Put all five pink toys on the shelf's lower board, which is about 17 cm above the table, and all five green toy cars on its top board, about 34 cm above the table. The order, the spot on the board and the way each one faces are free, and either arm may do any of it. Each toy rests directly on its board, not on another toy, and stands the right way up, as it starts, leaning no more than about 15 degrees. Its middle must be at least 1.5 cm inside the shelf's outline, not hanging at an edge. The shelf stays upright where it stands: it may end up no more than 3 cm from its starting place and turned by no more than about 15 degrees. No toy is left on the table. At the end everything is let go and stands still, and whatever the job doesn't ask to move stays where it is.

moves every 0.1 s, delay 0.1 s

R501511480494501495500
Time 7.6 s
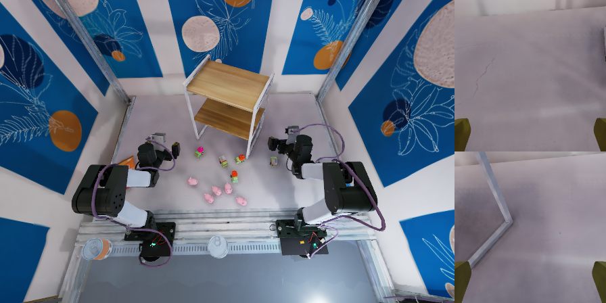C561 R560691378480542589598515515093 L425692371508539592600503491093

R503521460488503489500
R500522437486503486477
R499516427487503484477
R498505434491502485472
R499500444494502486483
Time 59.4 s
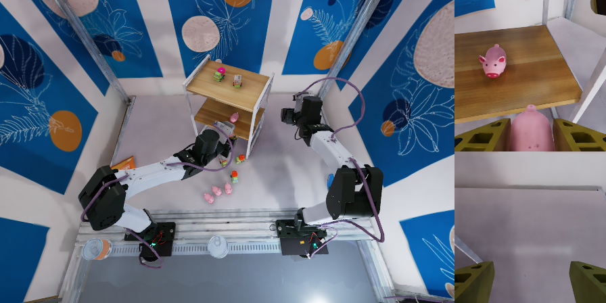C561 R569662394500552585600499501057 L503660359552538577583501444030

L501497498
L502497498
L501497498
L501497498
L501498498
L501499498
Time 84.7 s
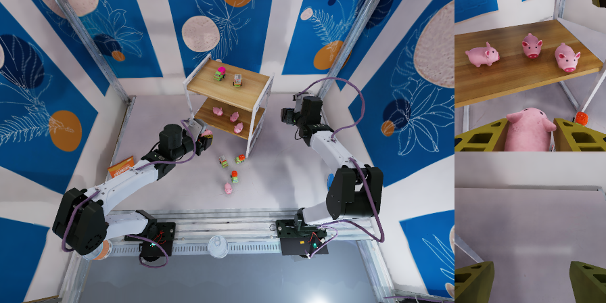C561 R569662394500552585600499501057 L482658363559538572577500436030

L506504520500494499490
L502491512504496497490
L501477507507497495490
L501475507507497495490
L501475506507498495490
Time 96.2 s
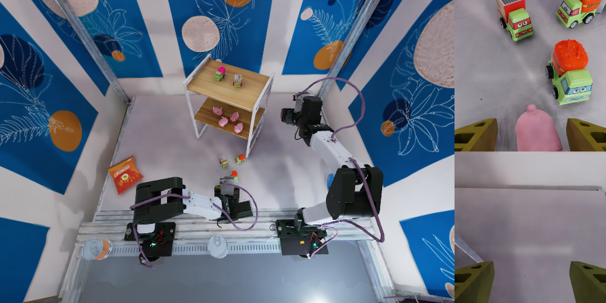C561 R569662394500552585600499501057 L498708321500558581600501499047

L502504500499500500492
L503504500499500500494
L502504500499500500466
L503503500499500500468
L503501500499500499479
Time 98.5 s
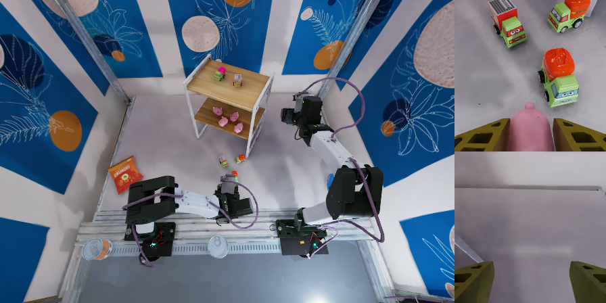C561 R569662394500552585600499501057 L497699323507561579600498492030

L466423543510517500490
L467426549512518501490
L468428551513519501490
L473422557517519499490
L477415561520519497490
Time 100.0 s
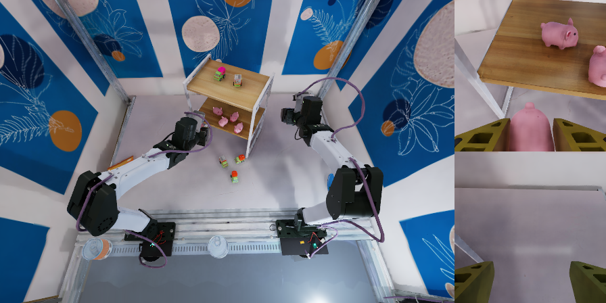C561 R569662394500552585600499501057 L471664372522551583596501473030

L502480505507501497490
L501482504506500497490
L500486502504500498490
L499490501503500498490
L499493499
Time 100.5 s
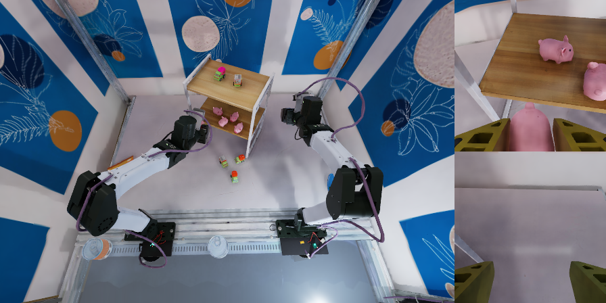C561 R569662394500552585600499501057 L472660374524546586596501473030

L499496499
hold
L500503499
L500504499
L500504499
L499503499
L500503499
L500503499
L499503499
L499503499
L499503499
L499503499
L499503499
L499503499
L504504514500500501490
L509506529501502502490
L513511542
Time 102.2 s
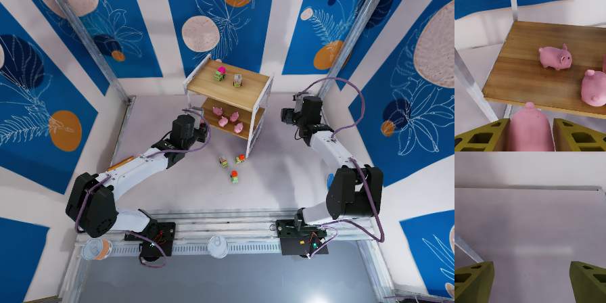C561 R569662394500552585600499501057 L472659376524545586596500473030

L516515549500501502490
L515512544
L514506539
L510504527502500499490
L508506518
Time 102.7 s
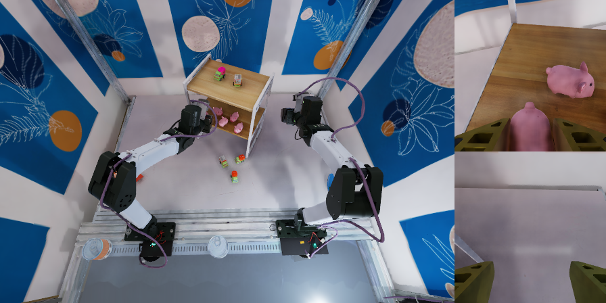C561 R569662394500552585600499501057 L475664391523546586596501473030

L506511510
L505514508500500500490
L504513507
L503513505
L503513505
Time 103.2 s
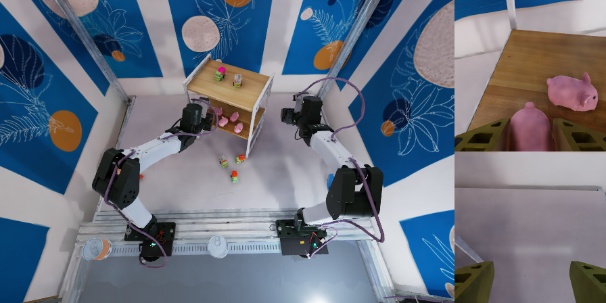C561 R569662394500552585600499501057 L476664392524545586596501473030

L503513505
L503513505
L503514505
L502511504
L502505502
L501503501
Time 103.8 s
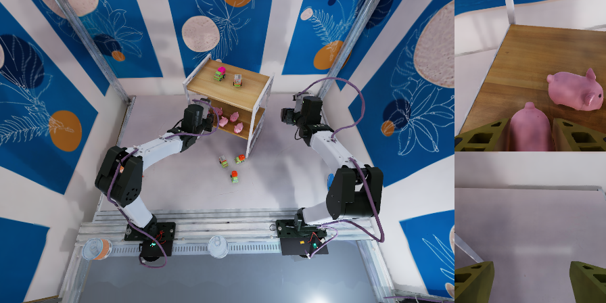C561 R569662394500552585600499501057 L476667393523545586596501473030

L501502501
L500502500
L500502500
L500502500
L500502500
L500502500
L500502500
L500502499
L500502499
L500502499
L500502499
L500502499
L500502499
L500502499
L500502499
L500502499
L500501500499500500514
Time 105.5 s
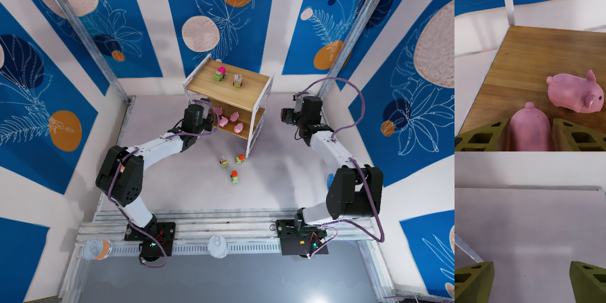C561 R569662394500552585600499501057 L477667393523545586596501473030

L500501500499500500514
L500501499499500500512
L499496499
L495489489501497499500
L491486479500494500500
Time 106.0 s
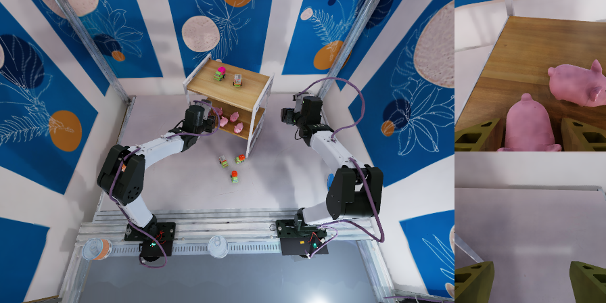C561 R569662394500552585600499501057 L476669393522548585596501474043

L487484471500493500500
L482483467500491501500
L480481460502486501500
L478480455502481500500
L487482438503478500500
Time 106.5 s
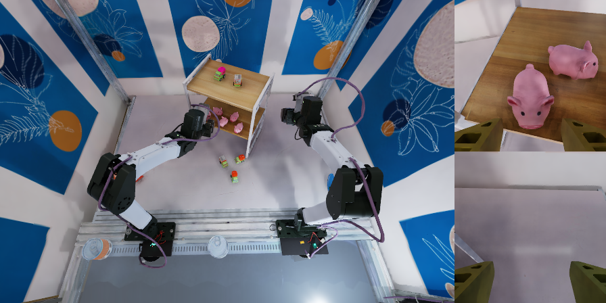C561 R569662394500552585600499501057 L474666381515550585598503481043

L494483426505476500500
L507487420506477500510
L513489421506477499510
L513496425506478499507
L514496427508479499500
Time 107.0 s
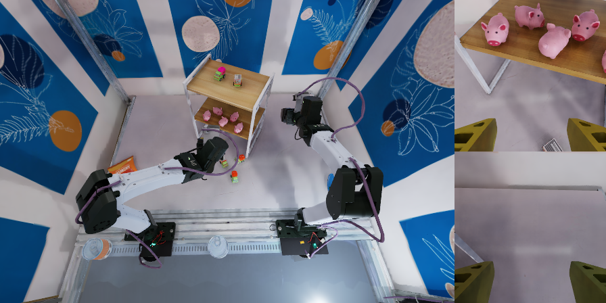C561 R569662394500552585600499501057 L490663346504549587600501495053

L516503434508482499500
L515512438507484500500
L516520446505486499500
L521522452505488498500
L516538477506489498500
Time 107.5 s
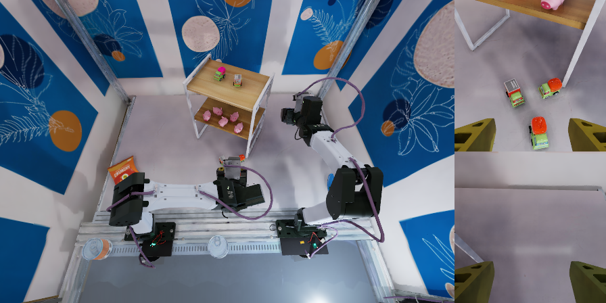C561 R569662394500552585600499501057 L507672322498550587600497504054

L510553500506490498500
L494546517507493503500
L487532524507496505500
L487512518507498504500
L492500511507500503500
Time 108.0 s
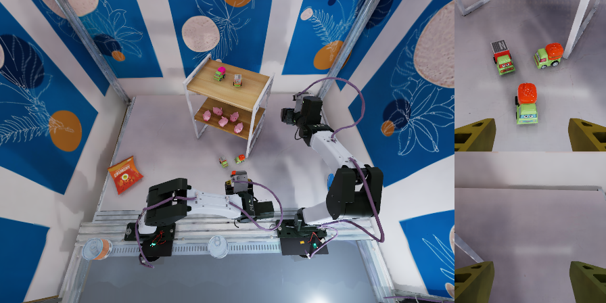C561 R569662394500552585600499501057 L509691323491550586599498511054

L495495506506501504500
L493496505506501505500
L491496505506500506500
L490496504506500506500
L491496504505500505500
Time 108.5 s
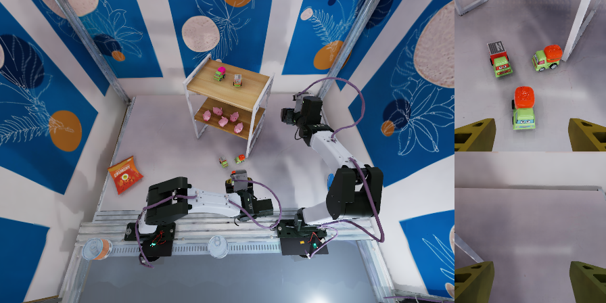C561 R569662394500552585600499501057 L509691323492548587599498511054

L492497503504500505500
L495497502503500503500
L497497502
L498498501
hold
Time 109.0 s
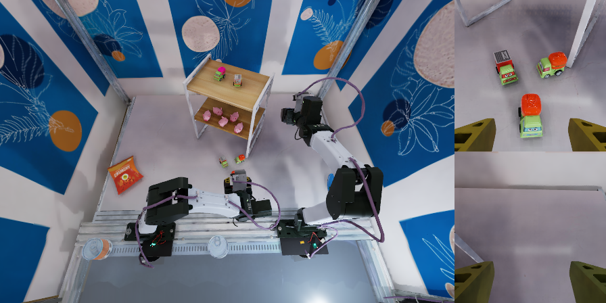C561 R569662394500552585600499501057 L508690324491544589599500510054

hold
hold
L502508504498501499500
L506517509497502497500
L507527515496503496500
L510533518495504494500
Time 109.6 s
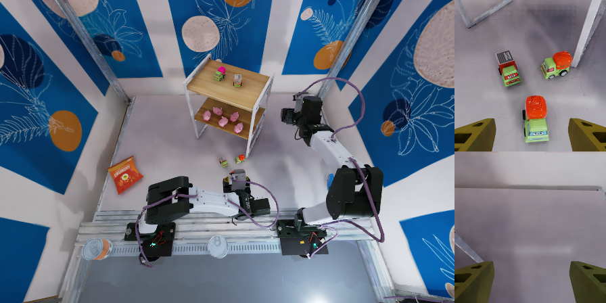C561 R569662394500552585600499501057 L506694328489544589599503510054

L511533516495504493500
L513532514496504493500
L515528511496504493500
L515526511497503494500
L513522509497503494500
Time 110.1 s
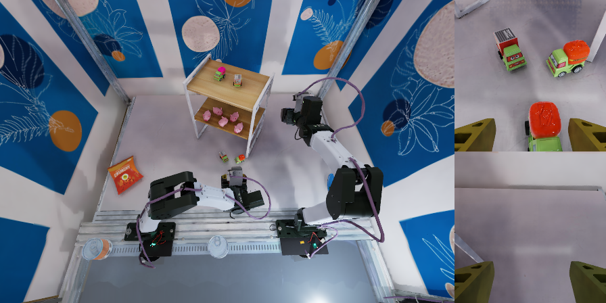C561 R569662394500552585600499501057 L505703333490546588600504509054

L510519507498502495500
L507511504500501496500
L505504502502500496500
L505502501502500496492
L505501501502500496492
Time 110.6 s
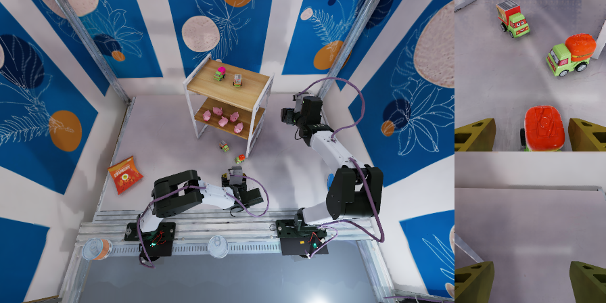C561 R569662394500552585600499501057 L505706335490546588599505509051

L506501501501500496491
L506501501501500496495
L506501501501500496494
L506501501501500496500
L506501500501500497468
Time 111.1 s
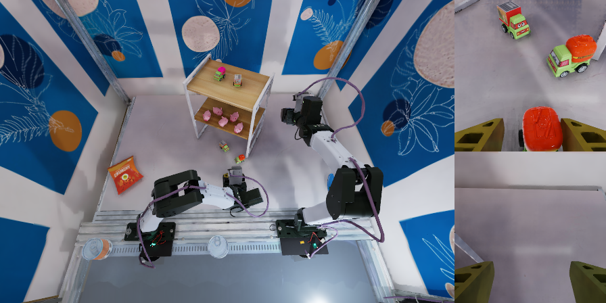C561 R569662394500552585600499501057 L505706336490545589600504509039

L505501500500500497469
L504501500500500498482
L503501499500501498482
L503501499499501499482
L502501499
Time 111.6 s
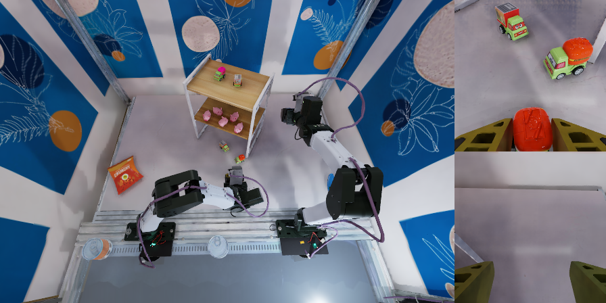C561 R569662394500552585600499501057 L506706336491544589600501509027

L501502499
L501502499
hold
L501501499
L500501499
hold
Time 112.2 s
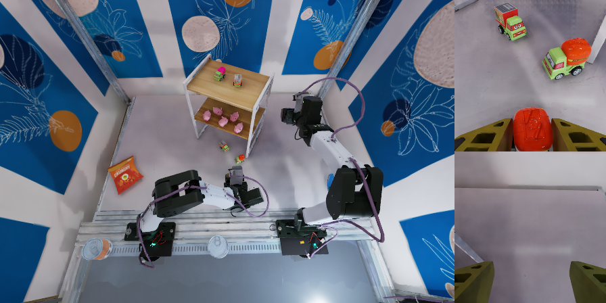C561 R569662394500552585600499501057 L506706336491544589600502509027

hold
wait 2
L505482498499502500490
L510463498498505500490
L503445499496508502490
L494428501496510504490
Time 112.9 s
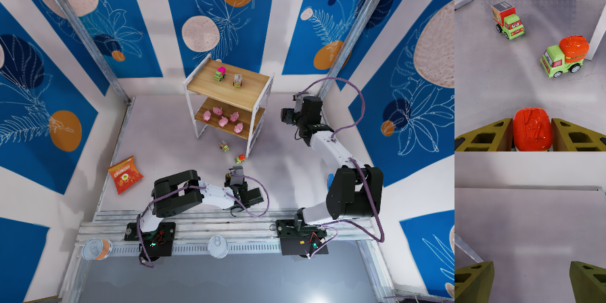C561 R569662394500552585600499501057 L507703335494547588600504505027

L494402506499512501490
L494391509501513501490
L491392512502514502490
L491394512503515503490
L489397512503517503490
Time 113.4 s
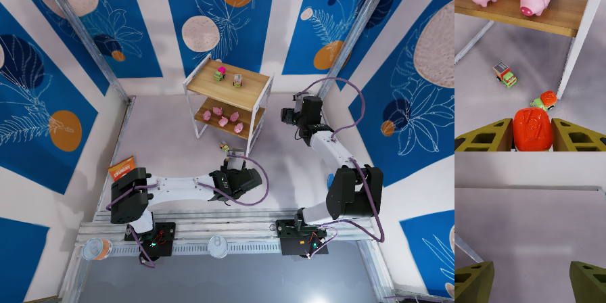C561 R569662394500552585600499501057 L506665338510548587599501488027

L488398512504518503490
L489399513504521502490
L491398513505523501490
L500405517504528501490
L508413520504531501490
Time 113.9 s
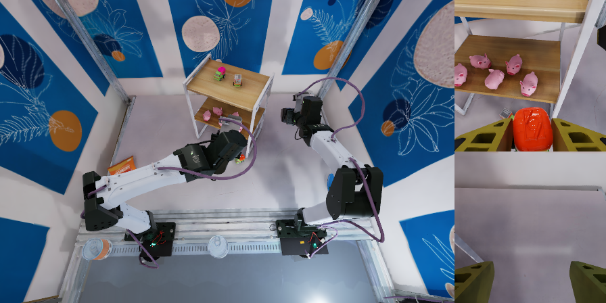C561 R569662394500552585600499501057 L504629346530545584594501466027

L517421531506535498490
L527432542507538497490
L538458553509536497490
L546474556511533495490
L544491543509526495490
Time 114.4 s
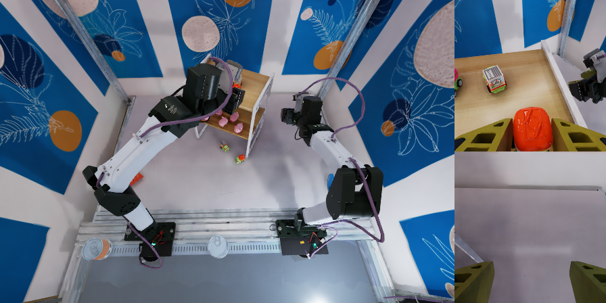C561 R569662394500552585600499501057 L512607372559538571576501435027

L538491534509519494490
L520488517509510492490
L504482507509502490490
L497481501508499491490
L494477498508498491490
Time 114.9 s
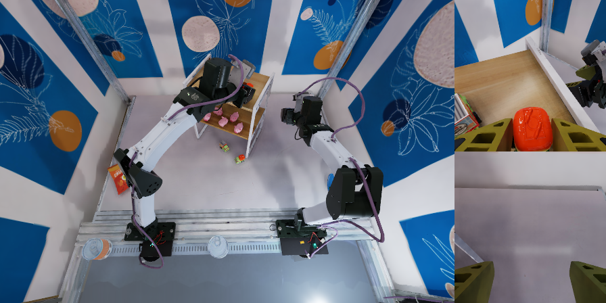C561 R569662394500552585600499501057 L519619380565541564570501428027

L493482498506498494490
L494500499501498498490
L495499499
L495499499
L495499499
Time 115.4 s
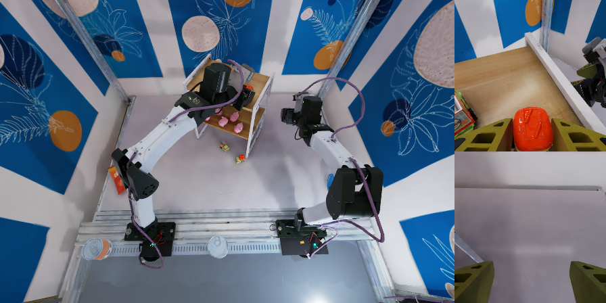C561 R569662394500552585600499501057 L519619379566538565570501428027

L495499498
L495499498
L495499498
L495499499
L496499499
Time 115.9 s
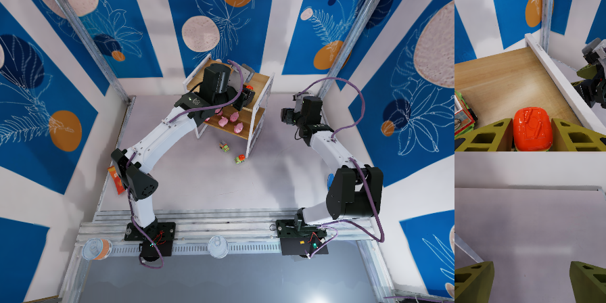C561 R569662394500552585600499501057 L519619379566537565570501428027

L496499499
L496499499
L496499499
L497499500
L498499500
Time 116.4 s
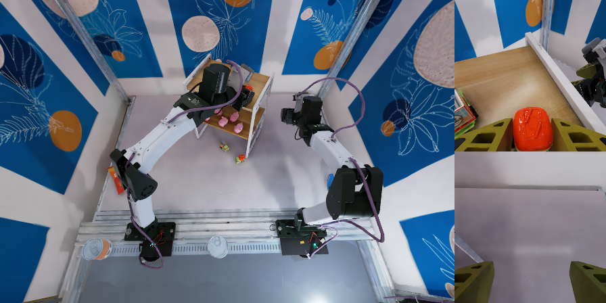C561 R569662394500552585600499501057 L518619379566538565570500429027

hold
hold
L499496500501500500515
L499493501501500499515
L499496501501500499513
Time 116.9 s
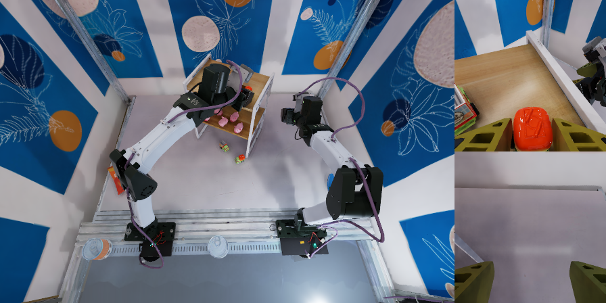C561 R569662394500552585600499501057 L517621378564542564571500429040

L502492502503500498500
L499481496503501497500
L494471490503501497500
L490462487504501496500
L487449484507500494500
